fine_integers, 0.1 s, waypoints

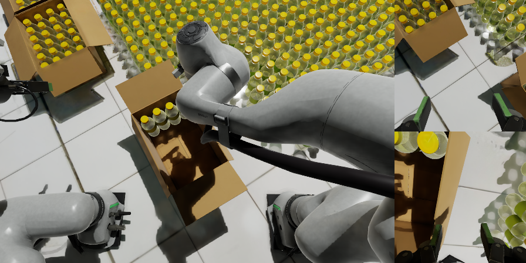R 365 -59 236, -4 -12 -99, 72 -70 6, 60. L 349 446 403, 48 1 -88, 1 -100 0, 91. Camera 59 -45 929, 28 4 -96, 1 -100 -4
36471,-5934,23613,28061,11786,-1282,5974,34874,44556,40266,-30382,-167,-7815,9080

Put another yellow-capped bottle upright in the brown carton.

35240,-9924,23522,28021,12303,-1431,6005,34874,44554,40268,-30382,-166,-7816,9080
